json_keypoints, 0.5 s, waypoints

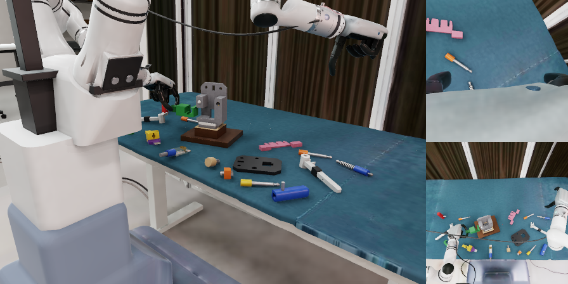R 546 -347 271, 50 29 -81, 80 -51 31, 106, tips -15 67 144, -23 161 147, -24 69 86, -40 74 73, -55 78 62. L 410 189 88, 15 -47 -87, 95 30 0, 17, tips -13 97 116, 3 116 149, 10 72 83, 28 75 80, 45 79 71. Camera -314 -648 377, 70 63 -35, 67 -74 0
{"right": {"points": [485.8, -382.2, 368.6, 495.7, -314.9, 251.4, 596.4, -379.7, 290.3], "thumb": [-15.0, 67.2, 143.6], "index": [-22.8, 160.7, 146.9], "middle": [-23.9, 68.8, 86.0], "ring": [-39.5, 74.4, 73.4], "little": [-55.3, 77.5, 62.0]}, "left": {"points": [392.6, 245.5, 192.2, 428.1, 194.8, 87.7, 392.4, 183.7, 87.6], "thumb": [-13.0, 97.1, 116.0], "index": [3.1, 115.9, 148.7], "middle": [10.2, 72.4, 83.2], "ring": [28.4, 75.2, 79.9], "little": [45.0, 79.5, 70.7]}}

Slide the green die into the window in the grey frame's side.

{"right": {"points": [485.7, -382.2, 368.4, 495.6, -314.8, 251.3, 596.3, -379.8, 290.1]}, "left": {"points": [395.1, 232.4, 192.1, 422.5, 179.0, 87.7, 403.4, 173.0, 87.7], "thumb": [-13.0, 97.0, 116.0], "index": [3.1, 115.6, 148.5]}}
